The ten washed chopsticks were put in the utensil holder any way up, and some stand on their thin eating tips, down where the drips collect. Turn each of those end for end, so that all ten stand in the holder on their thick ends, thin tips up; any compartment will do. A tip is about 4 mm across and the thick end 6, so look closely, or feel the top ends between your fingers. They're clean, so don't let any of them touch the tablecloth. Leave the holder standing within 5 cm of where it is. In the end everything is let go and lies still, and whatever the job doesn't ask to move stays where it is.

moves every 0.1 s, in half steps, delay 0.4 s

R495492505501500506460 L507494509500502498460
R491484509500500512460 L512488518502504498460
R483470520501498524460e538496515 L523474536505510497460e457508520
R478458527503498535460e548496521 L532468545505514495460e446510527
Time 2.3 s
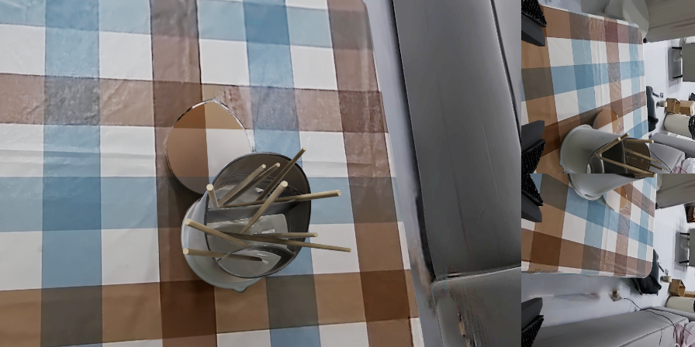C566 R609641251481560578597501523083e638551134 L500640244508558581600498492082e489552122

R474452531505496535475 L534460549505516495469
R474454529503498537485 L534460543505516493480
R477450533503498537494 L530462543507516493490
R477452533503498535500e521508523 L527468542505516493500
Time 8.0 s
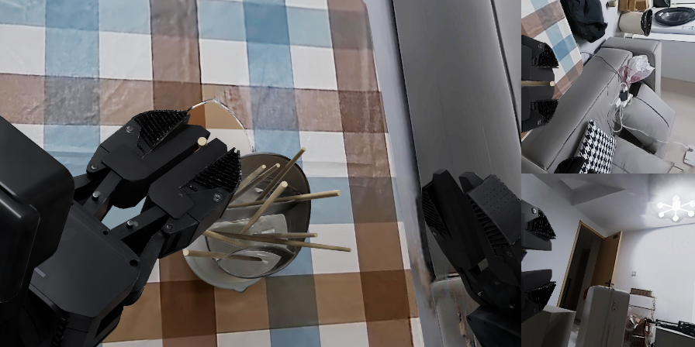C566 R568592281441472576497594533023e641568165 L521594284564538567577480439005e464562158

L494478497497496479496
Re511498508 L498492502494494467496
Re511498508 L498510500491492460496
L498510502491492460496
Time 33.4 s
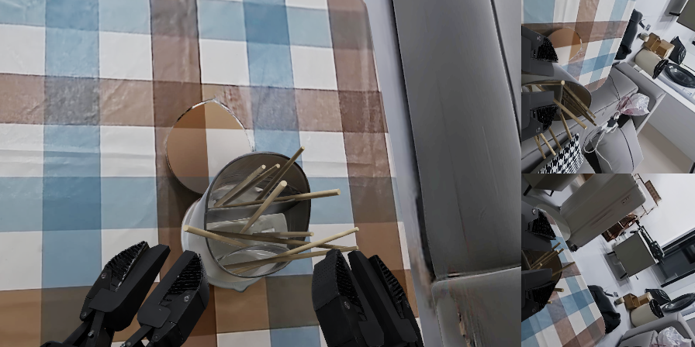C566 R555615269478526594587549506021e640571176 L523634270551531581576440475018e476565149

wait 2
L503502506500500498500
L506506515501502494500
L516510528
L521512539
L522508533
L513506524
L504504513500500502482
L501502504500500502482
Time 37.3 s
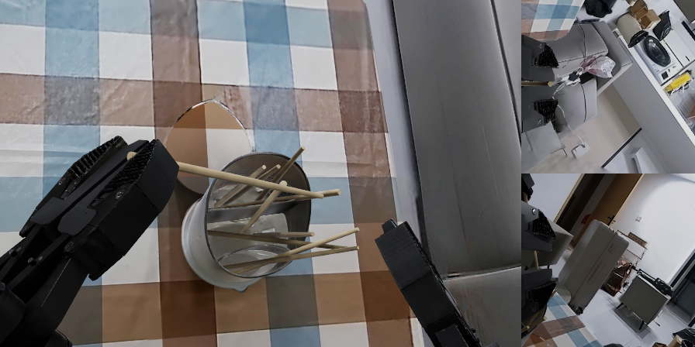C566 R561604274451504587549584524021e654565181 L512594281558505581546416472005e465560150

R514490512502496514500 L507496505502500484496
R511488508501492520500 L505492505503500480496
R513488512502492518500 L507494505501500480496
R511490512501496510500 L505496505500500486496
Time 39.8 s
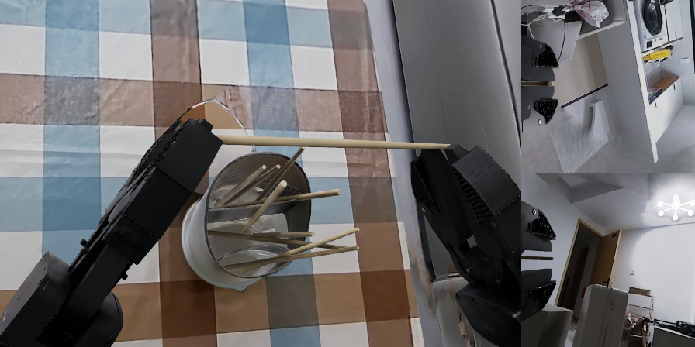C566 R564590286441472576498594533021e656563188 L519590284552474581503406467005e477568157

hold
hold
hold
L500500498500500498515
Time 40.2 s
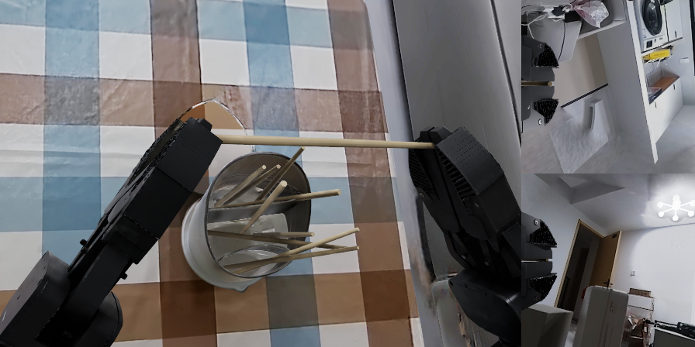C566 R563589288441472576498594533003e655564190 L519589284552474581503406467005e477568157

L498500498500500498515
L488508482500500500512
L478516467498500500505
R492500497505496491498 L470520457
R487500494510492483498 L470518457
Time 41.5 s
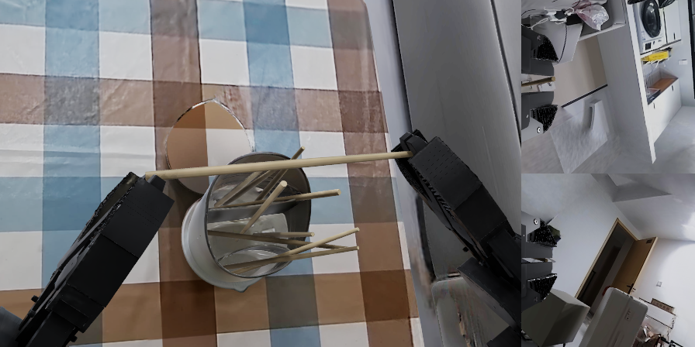C566 R557589285426477563515586549005e659561196 L512593275552474582503405468019e474565151

R470506482517482468494e514484518 L492496497
R469504480519480468493e512484518 L494496497
R474502486518482470493 L494496499
R474504486518484470493 L492494499500498498500
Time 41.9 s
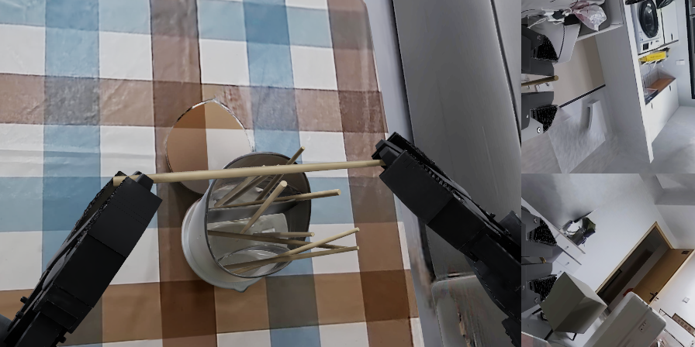C566 R551589283415487551526573563007e662557201 L510593275551474582503405468019e473565151

R472506482519482468492 L492494499
R470506480519482468492 L492494499
R472504482518482470492 L494492499502498498500
R470504482518482470492 L494494499
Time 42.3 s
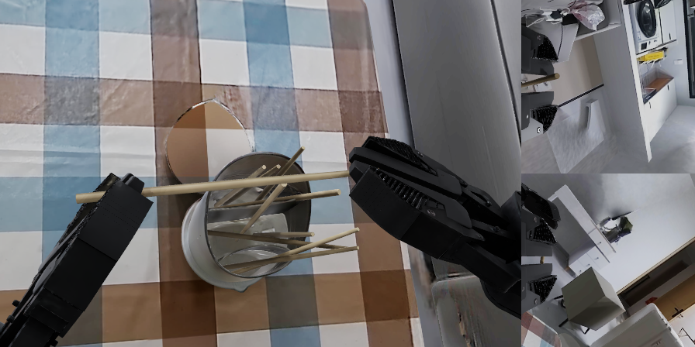C566 R546589280408500539532556576009e665553206 L509593275550473582503405468019e473565150

R472500484518482470492 L494496497
R472498484518482470493 L492496497
R474496486520482470495 L492500497500498498500
R471488488520482474500 L490502499
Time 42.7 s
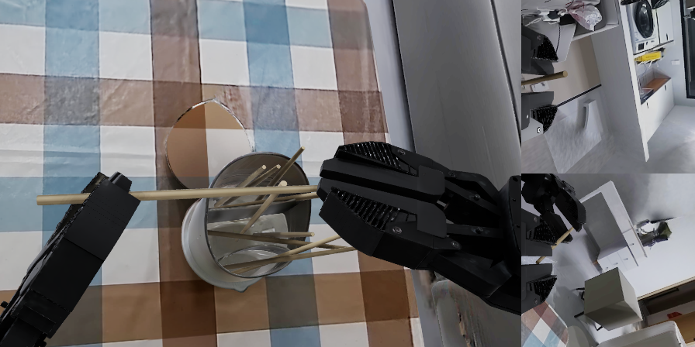C566 R540591277406517528533538587008e666549212 L507592275549473583503405468019e473565150

R477486491512488486500 L492504499
R500500500500500500500 L500500500
R500500500500500500500 L500500500
hold
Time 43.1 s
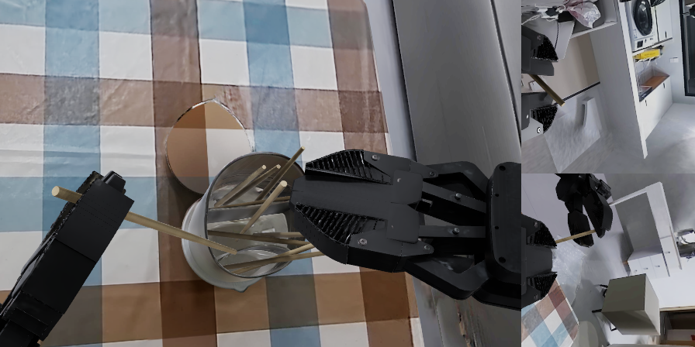C566 R536592275409536520528518594000e666545219 L506591275548472583502406467019e473564150

R492490499
R494494497
R496494497
R496496497
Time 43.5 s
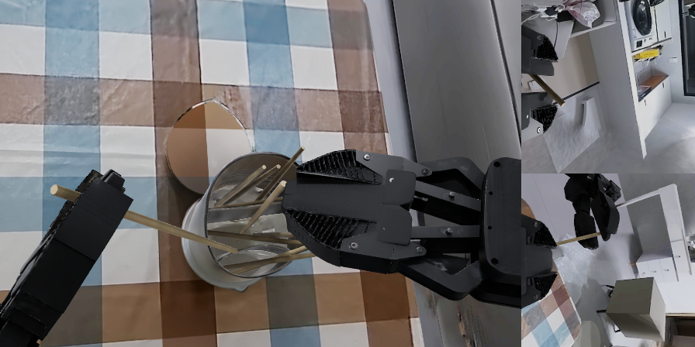C566 R535592274410539519527515595000e665544221 L506591275548472583502406467019e473564150

R498498500
hold
R510498501497502506522
R522498503494506511522
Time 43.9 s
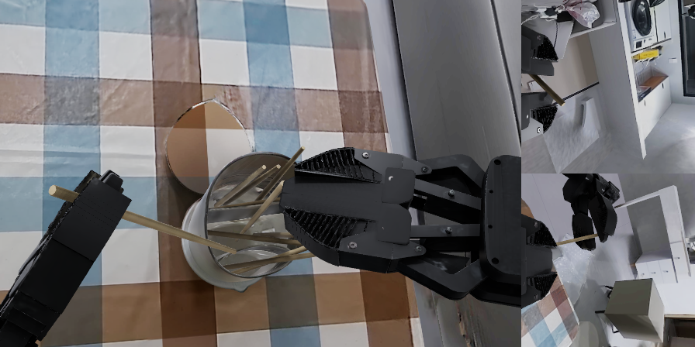C566 R534592274410539519526514595000e665544222 L506591275548472583502406467019e473564149

R552506507485512518518 L500500500502500500493
R568506507480514526507 L500500500502500500493
R577512511480518528500 L500502500500502500490
R575512510480518528500 L502502500500502500493
R576512508480518528500 L502500500500500500488
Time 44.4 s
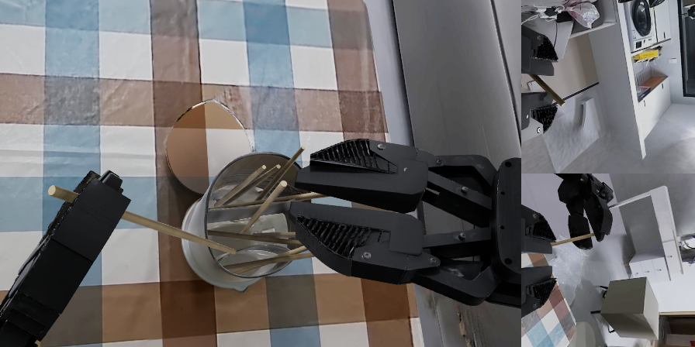C566 R537590274408533520527519594017e667544219 L506591275547472583502406467019e473564149

R500500500500500500500 L500500500500500500491
R500500500500500500500
R503474505498502514500
R518512502
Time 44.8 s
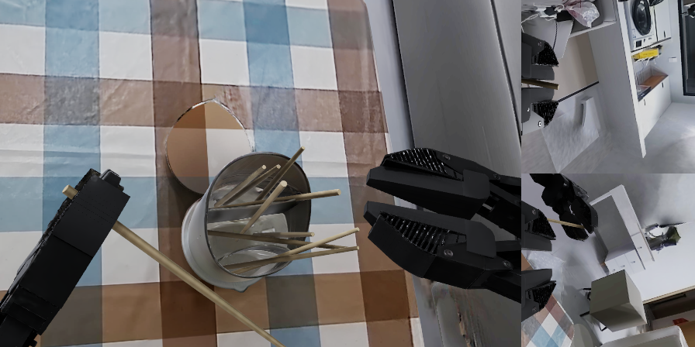C566 R551590276405516527531539587021e672543210 L506591275548471583502406467007e473564150

hold
hold
hold
R510500501497504504500 L507500507496494499496
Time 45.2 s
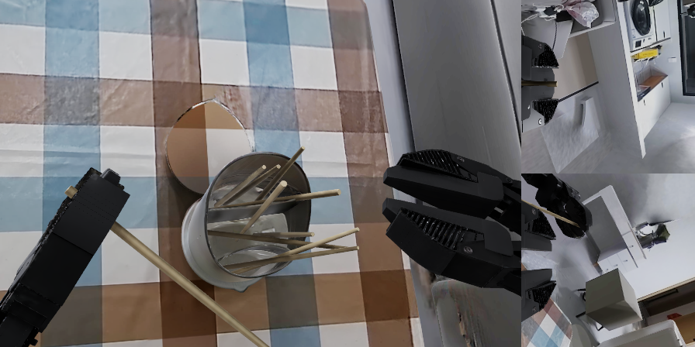C566 R553590276405514528531541586021e673543208 L506591275547471583502406467005e473564150

R518502502493506509500 L514500514494490499496
R538508503485510518500 L526494520491480495496
R552510507482516526500 L531496526487474494496
R558518506480518526500 L535494523485472494496
R554516503480516526500 L529494522485470494496
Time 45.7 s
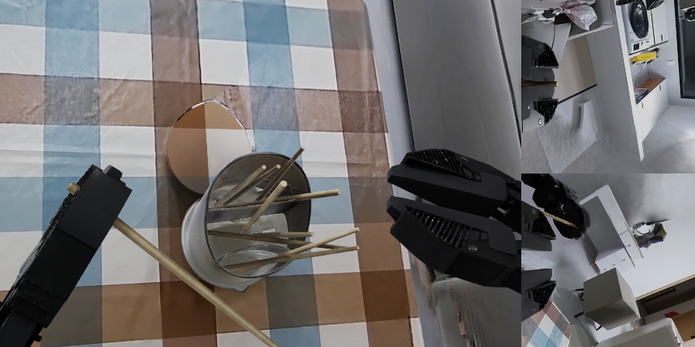C566 R554590276405512529531543584021e673543207 L506591276545473585503405469005e475565149

R532510500490510517500 L519494511491482495496e518498488
R526510502490510517500 L519496509490484497496e505498493
R530504504485512522500 L518498513488480498496
R526510502488510514500 L525492509493484495496
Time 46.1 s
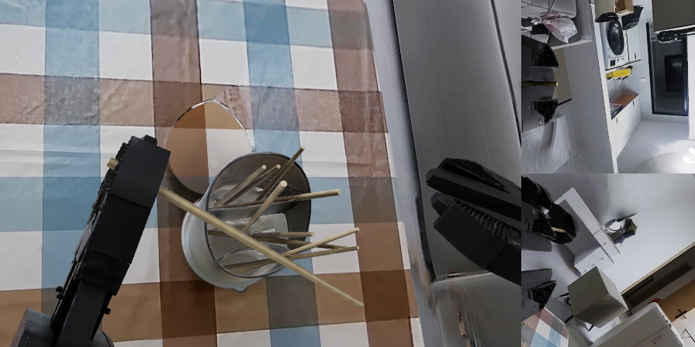C566 R564591278408498539530560574021e673545202 L511591281528482594505402479005e487567144

R512504500488512516500 L515496510491480495496e526504500
R506500501485514522500 L513498512486476496496e524504505
R501502496487508518500 L523492509490486497496
R500502498490508517500 L517490508493484495496
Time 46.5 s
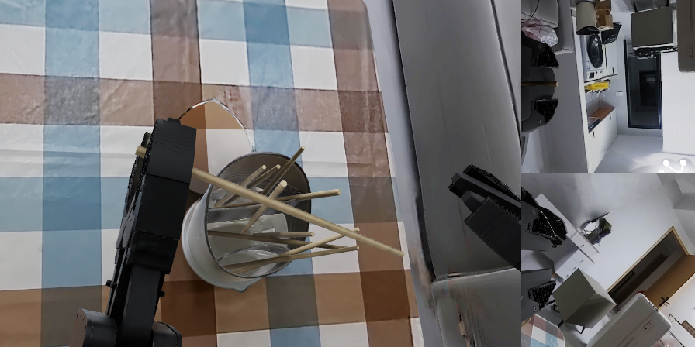C566 R570592278412490546527570566021e672548199 L515591284514488598505401488005e494567142

R502500502487512520500 L509496509490478497496
R498502498487510518500 L513494508491480495496e520508519
R500500498485512522500 L509494507491480495496e511512526
R502498500482516528500e477526464 L515494510488480496496
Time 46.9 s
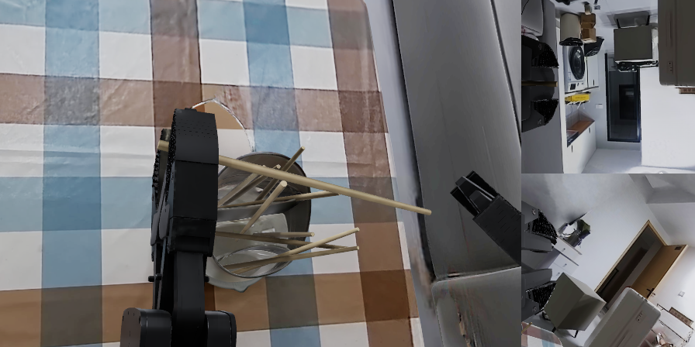C566 R572592279418483555521579557021e670551195 L517591286499497600504400497005e500568142

R497498495480516530500e473528462 L515496508490484497496
R500498498480516530500 L509494505496492497496e497510524
R498496500485512524500 Le473510520
R496496499489510519500 L504498503
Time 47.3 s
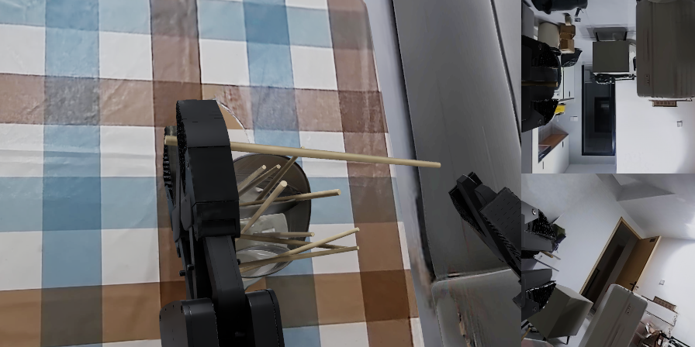C566 R572592279427477564513588546021e667555192 L518591287484505598501400506005e506569145

R498494500495506509500
R498496498 Le491502507
Le491502507
hold
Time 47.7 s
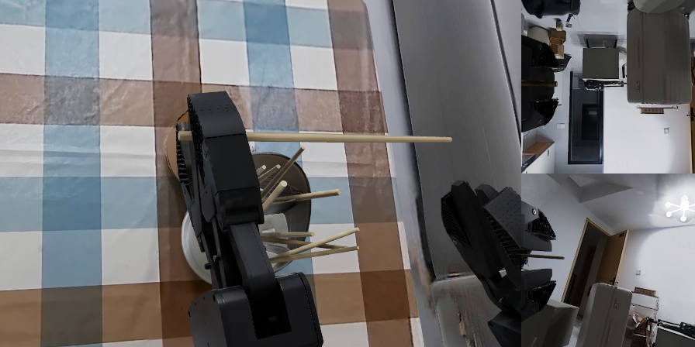C566 R572593279439473575500594534021e662559186 L519590288478508597499400509005e507571149

hold
hold
hold
hold
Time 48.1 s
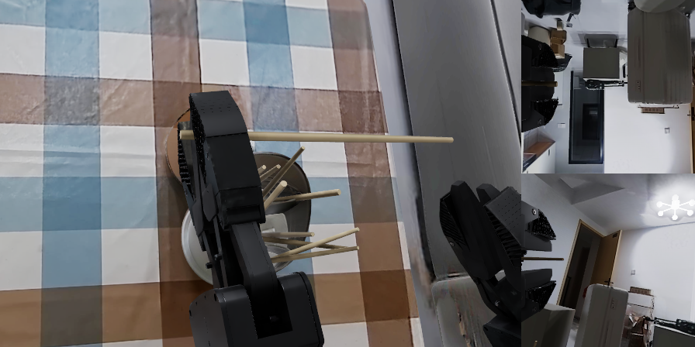C566 R572592279441473576498595532021e661560185 L519590288478508597499400508005e506571150

hold
R490498503501502492500
R479496505502504486500
R472488516501502492500 Le471506518
R468484530 Le462508523
R469482538 L504496503
R467486538 L506498501
R476492529 Le475504521
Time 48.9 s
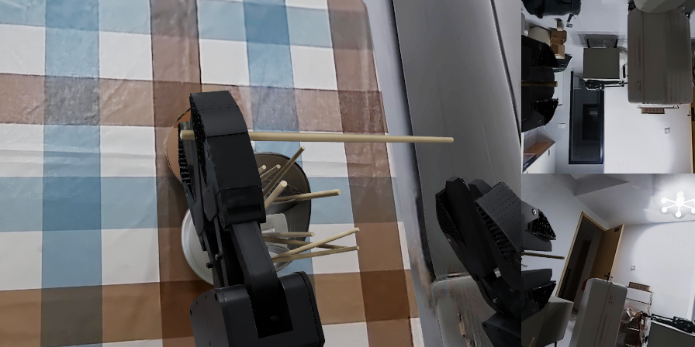C566 R570592280441477577505594532021e661560185 L519591288478509597499400509005e505571150

R483494520 Le468506526
R491500509500500500479 L504494503
R494500501500500500479 L504496501
R496502499500498500487
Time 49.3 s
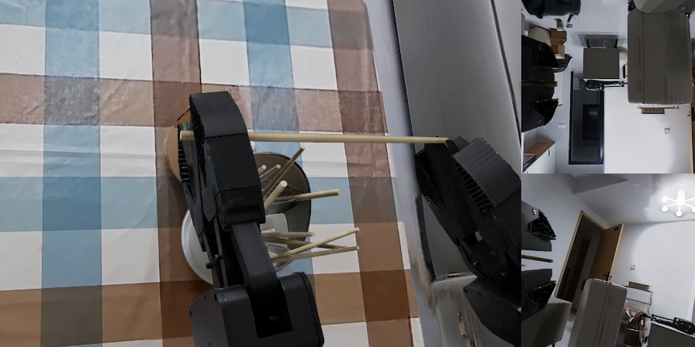C566 R564589287441476577505594533021e657563189 L519591288478509597499400509005e500572153

hold
hold
hold
L502498500500500500515
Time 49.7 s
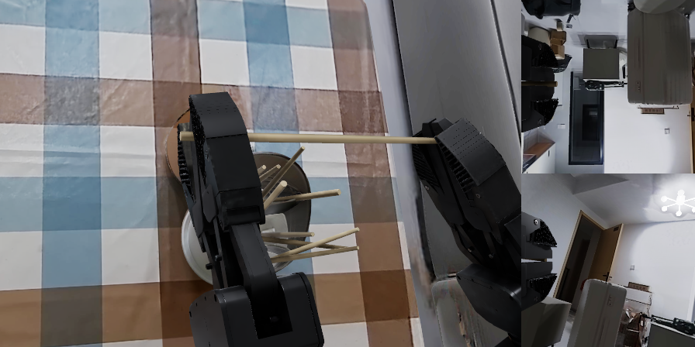C566 R563589289441476577505594533004e656563190 L519591288478509597499400509005e497573156

L502498498500500500515
L507496479500500500513
L509496461500500500506e479494489
R494500501505496493497 L509498449502502500500e466492483
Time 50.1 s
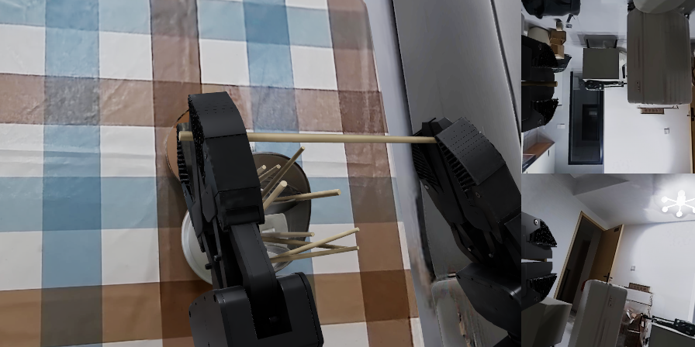C566 R562588289441476577504594533004e656563190 L519591288478509597499400509005e497573156

R488498500510490485497 L509494451504506501500
R482500502515482478497 L500496470506510501500
R477502503518478474497 L491498489508512503500
R475494505520478474498 L482504496508514503500
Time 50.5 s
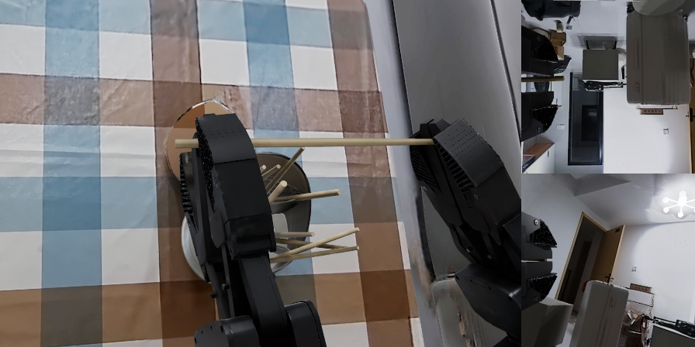C566 R562588289440476576505594534004e656563191 L520590283478509597500400509018e494572154

R473492504520480474498 L482502498508514503500
R473492502518478474498 L480504497508514503500
R475492503518478474498 L482502498508514503500
R475492505520478474498e508482531 L480504495508514503500
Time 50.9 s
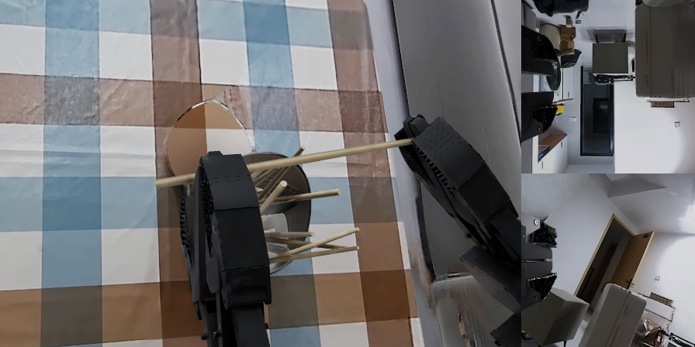C566 R557588289426478564514588546003e659560197 L520590278486504599501400504019e486569151

R473492502520478474498e504484533 L482502498508514503500
R477490507520480474498 L482504498508512503500
R477488507522478475498 L482502498508512503500
R471488502520476474498 L480506497507514505500
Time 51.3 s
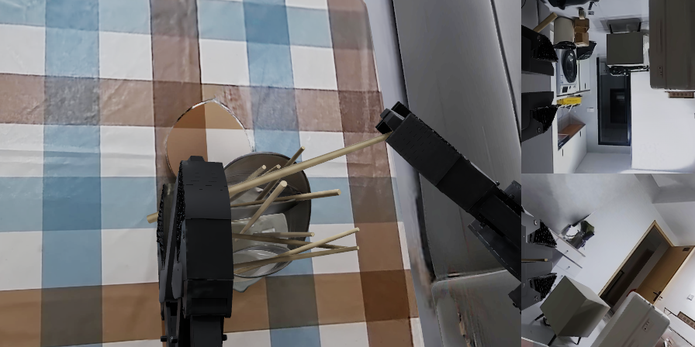C566 R551587288414486548521577560003e662556205 L517590277497497600503400498019e476566150

R473488502520478474498 L480506497507514505500
R473488502520478474498 L480506497508514503500
R472486500519476476498 L482504498508514503500
R471486502521476477498 L480506499507512505500
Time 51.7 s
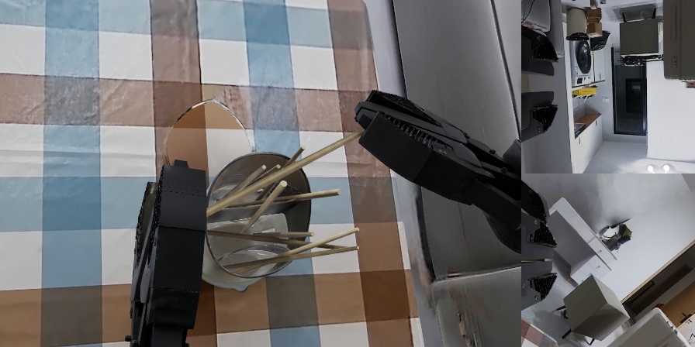C566 R546587289405498532524563574003e663552213 L515590276507491599504400491019e467562151

R469486502519478476498 L480504501507512505500
R470488500520478474498 L480504499508514503500
R470486498520476474498 L480502499508514503500
R468484498519476476498 L480504501507514505500
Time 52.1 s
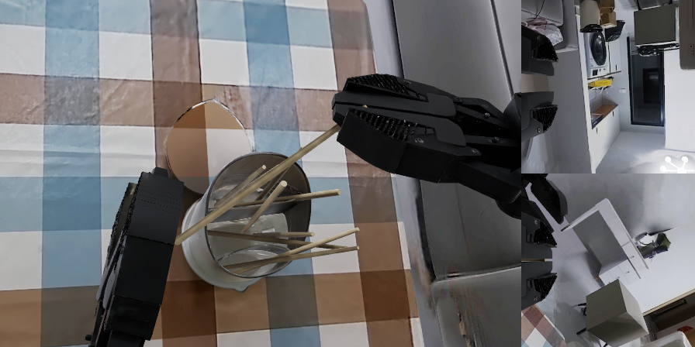C566 R541586289402514517522547586003e662547222 L512591275518486597504401485019e460558153

R470486498519478478498 L482502502508512503500
R478488497512484487498 L486502502506506503500
R482490498510486487498 L488502500506508503500
R486498498513484482498 L488502500506510503500
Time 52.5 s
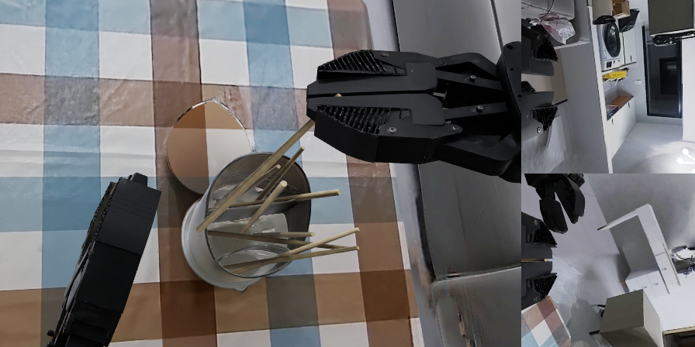C566 R536585289405531505515531594003e658541231 L509591275529481594504402479019e454554156

R484490498512484486498 L486504502506508503500
R486492498515484482498e474484527 L488500502506508503500
R486498498517480478498e470480530 L486502500508512503500
R484488496512486487498 L488502500506508503500
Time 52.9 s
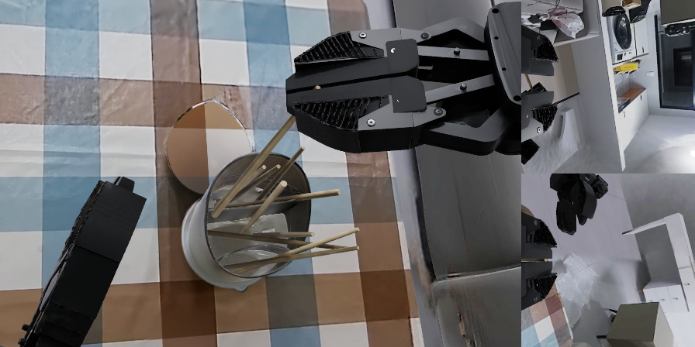C566 R532584289410543497507520598003e654537238 L507592274536477590504403474019e452553158

R488492498508490489498 L488504502504504503500
R492500497510488487498 L492502499504506501500
R490494497507490493498 L494502501
R498498498 L495500503
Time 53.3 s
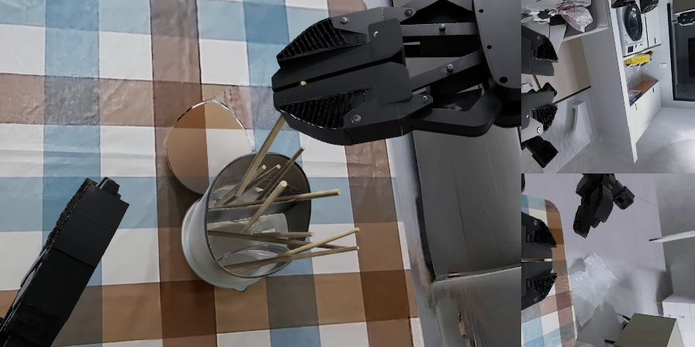C566 R530583289417555492497510599003e649533244 L505592274543474586503405469019e449552161

hold
hold
hold
hold
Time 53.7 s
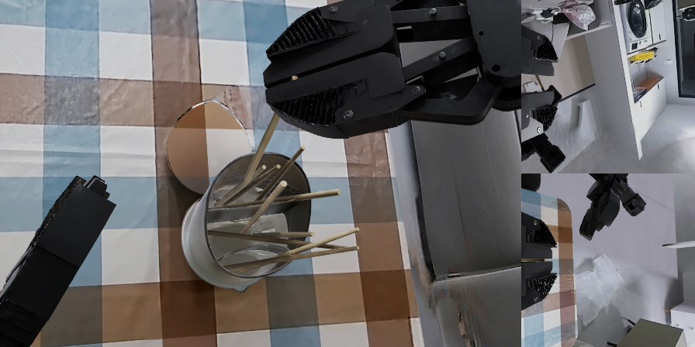C566 R529583289422561490491505600003e646530247 L504592274546472585503405468019e449551163

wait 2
R492518501
R483538504
R492562499
R506574497
R513578494
R505548495
R505548495
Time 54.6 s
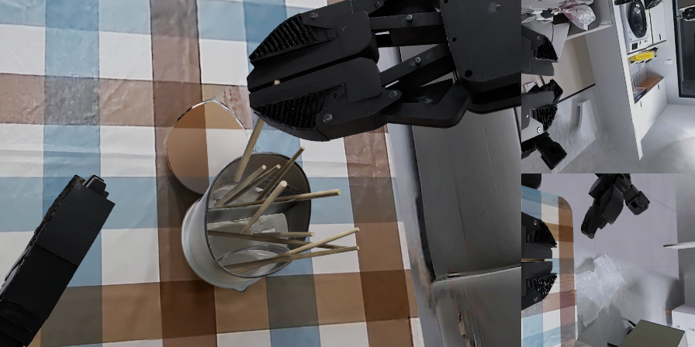C566 R527588290422561490491504599003e644532247 L504592274546472585503405468019e449551163

R505560497
R511580491
R507552495
R506550497e488528484
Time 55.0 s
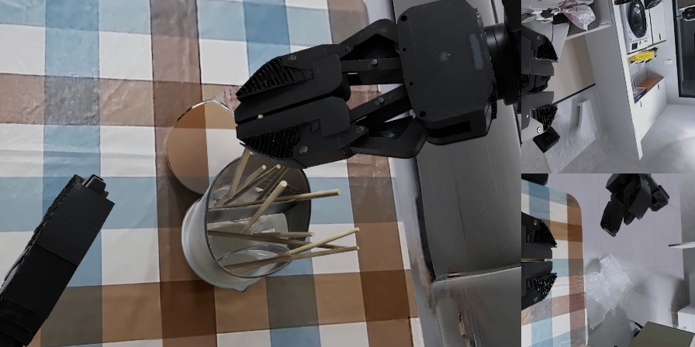C566 R528600289422561490491504599003e643537245 L504592274546472585503405467019e449551163

R506560497e482534481
R509566493
R508550497
R504540499
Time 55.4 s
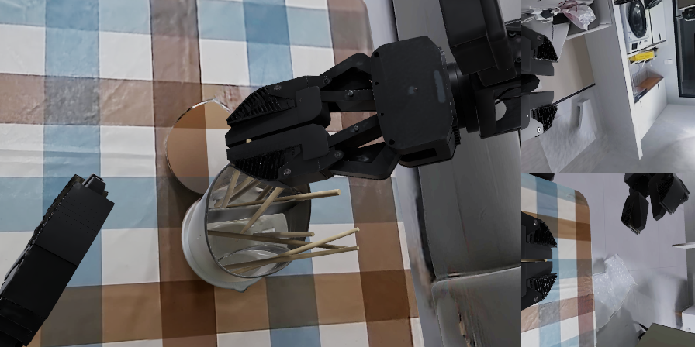C566 R529612289422562490491504599003e640542243 L504592274546472585503405467019e449551163

R503526496498502500520
R503514496498502500520
R512486502500502500516
R522468503500500500506
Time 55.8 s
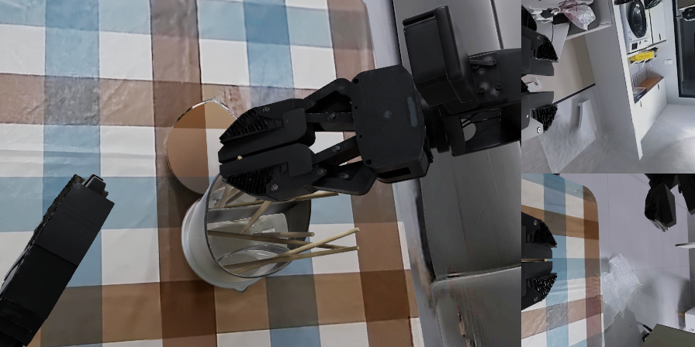C566 R531622288422561490491505599003e637546240 L504592274546472585503405467019e449551163

R538454505500502502500
R546450500498506502500
R533470498
R535478493498510502500
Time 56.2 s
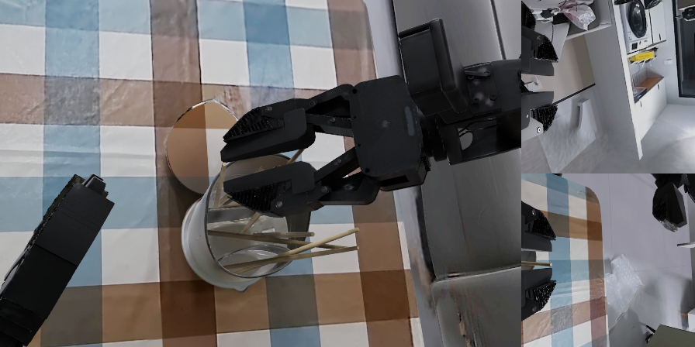C566 R533624288422562490492506599021e638547239 L504592274546472585503405467019e449551163

R552482487496518501500
R548492490496514499500
R538484485496514501500e545498464
R553478485494522503500e557492453
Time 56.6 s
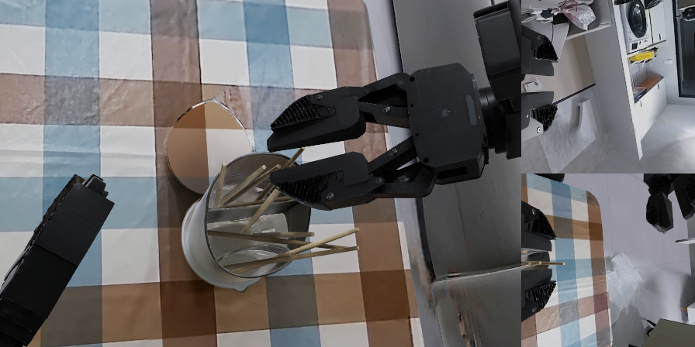C566 R541616288422561492495507600021e648543238 L504592274546472585503405467019e449551163

R544488490496516501500
R528496490496514501500 L500500500500502500500
R532498488494522501500
R544512490492526499500
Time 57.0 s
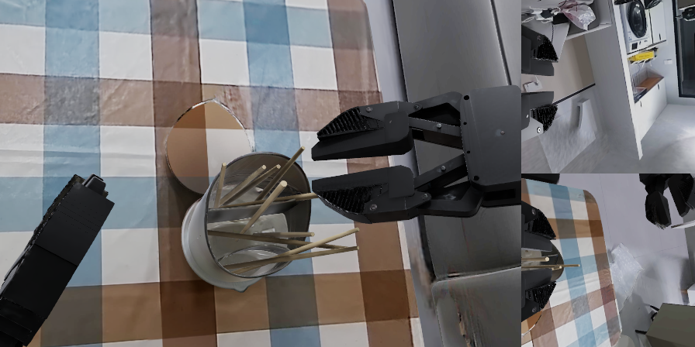C566 R551614286421561500508511599021e658541232 L504592274546472585503405467019e449551163

R530514488492524501500
R520522489492526501500
R517526492492526501500
R509530491492524501500
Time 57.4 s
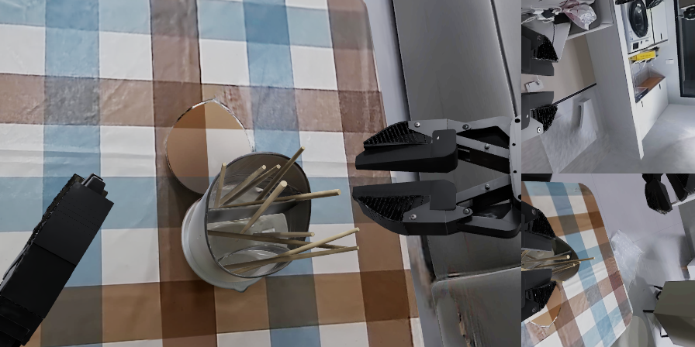C566 R559613285422561510523515596021e666540225 L504592274546472584503406467019e449551163

R505528497492520501500
R499520496494514501500
R500518500496516501500
R502516500496516501500
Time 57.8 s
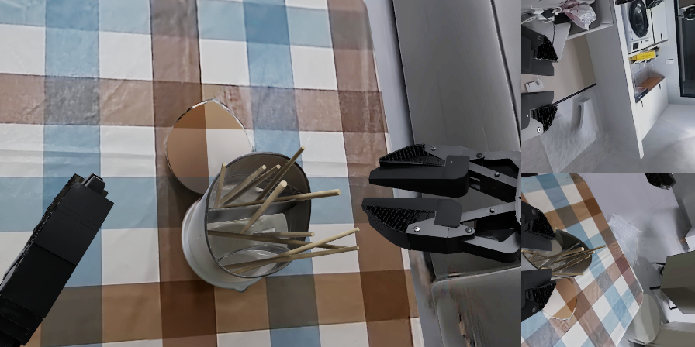C566 R564618284424562521541520589021e669540219 L504592274546472584503406467019e449551163

R501516496496514501500
R500510500496512499500
R500510498496512501500
R498510500496516501500
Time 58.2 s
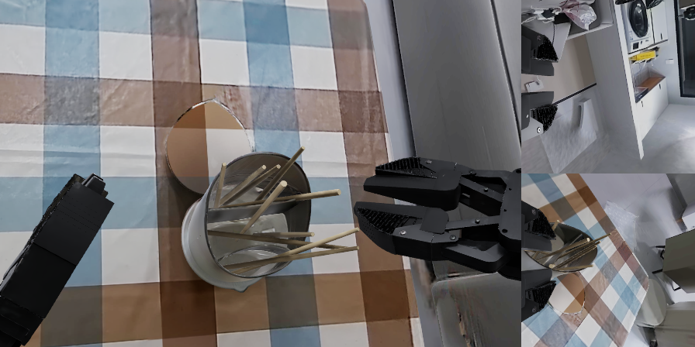C566 R564623284427563527551524582021e669543217 L504592274546472584503406467019e449551163

R499510496496512501500
R497502495
R500498500500502500500
hold
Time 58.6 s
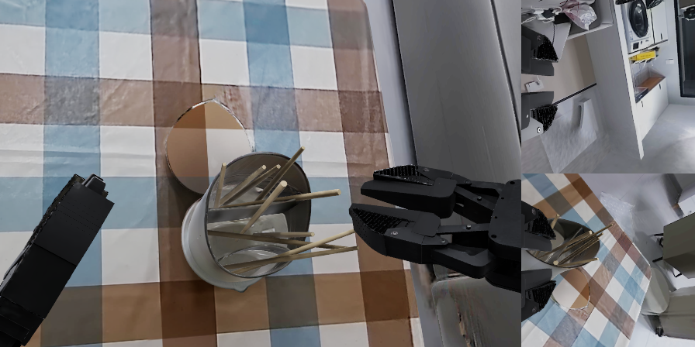C566 R565625284430563533559526576021e668545215 L504592274546472584503406467019e449551163

Re499506492
Re499506492
hold
hold
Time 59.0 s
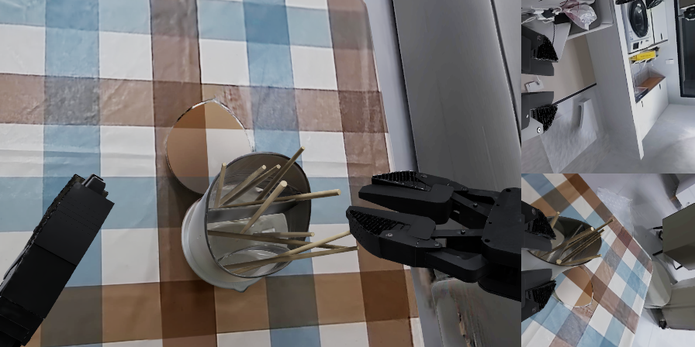C566 R565626283431564534562527574021e668546214 L504592274546472584503406467019e449551163

hold
hold
hold
hold
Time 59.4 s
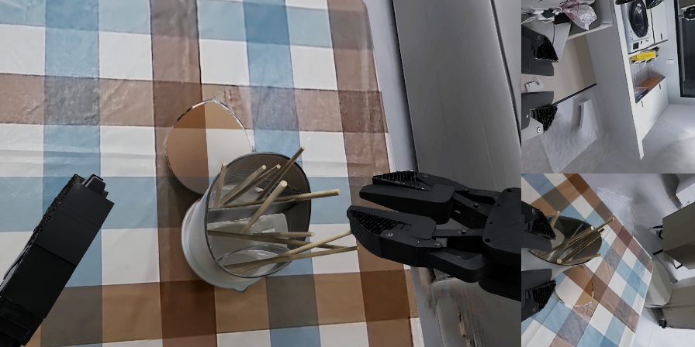C566 R565626283431564534562527573021e667547214 L504592274546472584503405467019e449551163

R495504507500502502500
R488508513
R481522518
R473530520
R478528515
R486520512
R499510510500500500479
R501504504500500500479
